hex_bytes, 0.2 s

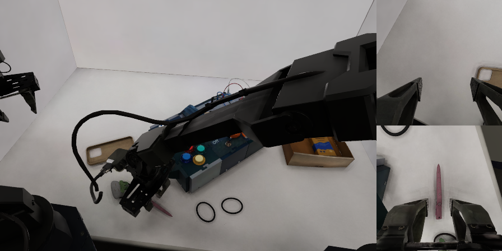R -88 558 267, 0 100 0, -54 0 -84, 32. L -433 406 431, -7 99 15, 89 -1 45, 59. Camera 586, 0 72 69, 100 0 0

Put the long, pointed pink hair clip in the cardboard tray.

7FE7F88597FF7F87FD8B880080080080080080029B
